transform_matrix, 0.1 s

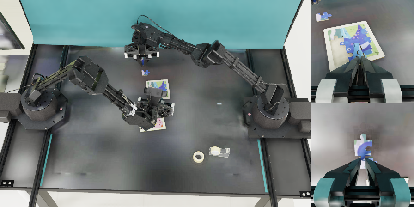R 262 62 36, -1 -1 -100, 8 -100 1, 6. L 86 -17 16, 89 -19 -42, -19 -98 3, 0. Camera -773 -23 1254, 56 1 -83, 3 -100 0
right matrix: 0.997 0.077 -0.007 0.262 0.077 -0.997 -0.011 0.062 -0.008 0.010 -1.000 0.036; gripper: 0.006
left matrix: 0.419 -0.191 0.887 0.086 -0.056 -0.981 -0.185 -0.017 0.906 0.028 -0.422 0.016; gripper: 0.000

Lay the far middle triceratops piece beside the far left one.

right matrix: 0.997 0.075 -0.009 0.264 0.075 -0.997 -0.018 0.058 -0.010 0.018 -1.000 0.014; gripper: 0.000
left matrix: 0.435 -0.184 0.881 0.084 -0.081 -0.983 -0.166 -0.010 0.897 0.001 -0.443 0.004
